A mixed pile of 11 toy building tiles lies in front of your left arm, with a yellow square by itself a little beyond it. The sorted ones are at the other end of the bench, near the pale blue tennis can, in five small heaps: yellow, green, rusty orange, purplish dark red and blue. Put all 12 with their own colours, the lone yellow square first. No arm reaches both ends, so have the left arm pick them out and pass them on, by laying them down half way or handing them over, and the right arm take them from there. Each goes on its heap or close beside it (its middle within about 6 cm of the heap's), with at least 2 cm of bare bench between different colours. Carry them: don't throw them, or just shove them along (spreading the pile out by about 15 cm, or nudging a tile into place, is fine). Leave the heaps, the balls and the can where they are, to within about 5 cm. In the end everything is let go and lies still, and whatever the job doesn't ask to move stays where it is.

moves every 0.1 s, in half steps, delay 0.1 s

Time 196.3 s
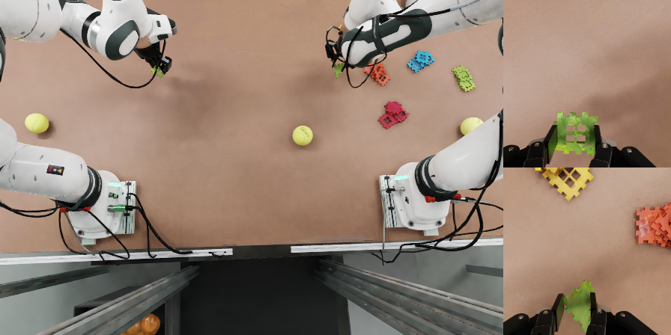C577 R580747397501600497587498451033e618596328 L421742393500600501588501453044e379596319

R692482495506494502490 L657520518
R692482495506494502490 L657520518
R690482495506494502490 L659520518
R688484497506494502490 L659522518
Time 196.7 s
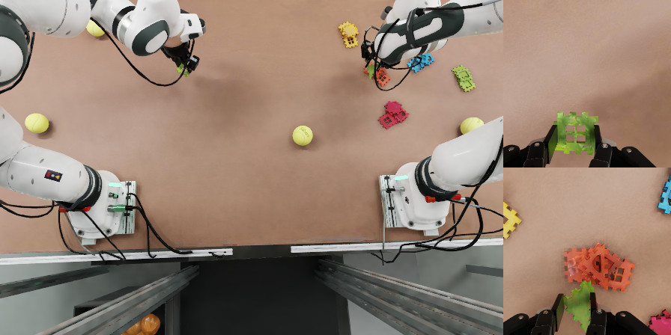C577 R609747397501600497588498452033e626593324 L443742393500600501588501453044e386600324

R688484499506494502490 L659522518
R686486501506494502490 L659522518
R686486501506494502490 L661524518
R686486503506494502490 L661524518
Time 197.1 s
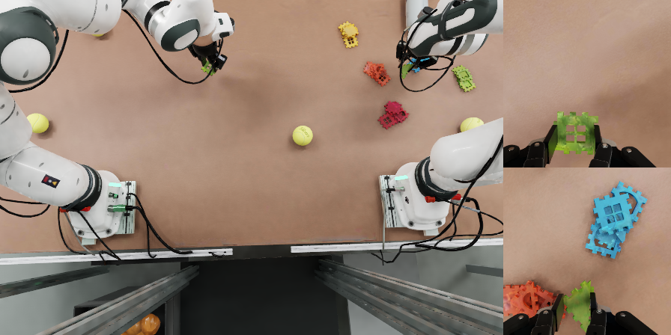C577 R638747397501600497588498452033e633592322 L465742394500600501588501453044e395606330

R686486505506494502490 L662528516
R686488509506494500490 L658532516
R686490515506494500490 L639546517
R684496517504494500490 L623560518
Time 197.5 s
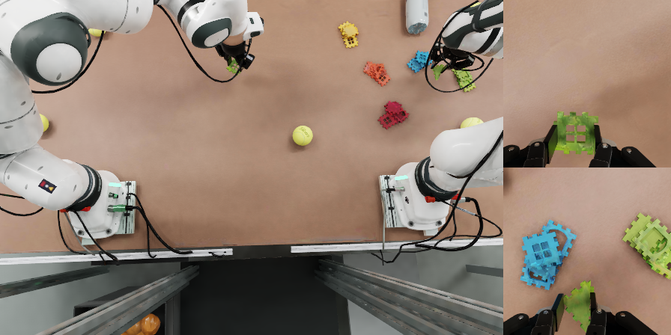C577 R666745395500600500588500452033e639593322 L486743395500600501588501452044e404614334

R657516518 L589574517
R633532517 L561582518
R586550515498494502490 L535580515
R551560516498494502490 L522572513
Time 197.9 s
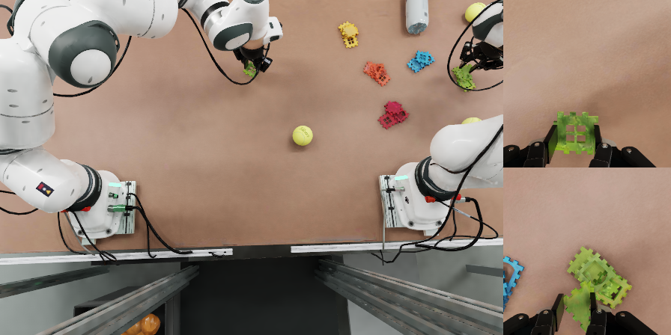C577 R687747395500600501588500452033e645595327 L496751396500600500588500453044e411623338

R527558517 L516558511
R517550521 L516546509
R513534520502494498490 L518534509
R511522518502494498490 L518528507
